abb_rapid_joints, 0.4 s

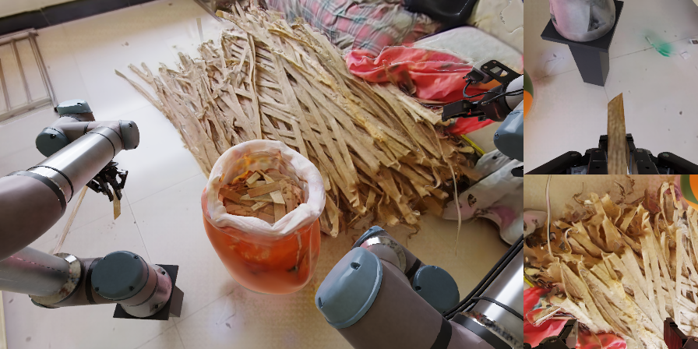R joints 46 -127 110 -95 -69 -42, 379 -442 745, 51 1 -86, -4 100 -1, 88. L joints 96 -94 126 -98 -94 -6, 270 537 414, -39 -12 -91, -25 97 -2, 20. Camera -150 50 1265, 53 0 -85, 5 -100 2
T_ROB_R: MoveAbsJ [45.6,-126.8,110.0,-95.2,-69.2,-41.9], vmax, fine, tool0;
T_ROB_R: g_MoveTo 87.6;
T_ROB_L: MoveAbsJ [96.5,-94.0,126.1,-97.9,-94.0,-6.0], vmax, fine, tool0;
T_ROB_L: g_MoveTo 20.4;

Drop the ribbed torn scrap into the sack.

T_ROB_L: MoveAbsJ [82.7,-100.8,119.7,-87.9,-97.5,-15.6], vmax, fine, tool0;
T_ROB_L: g_MoveTo 0.1;
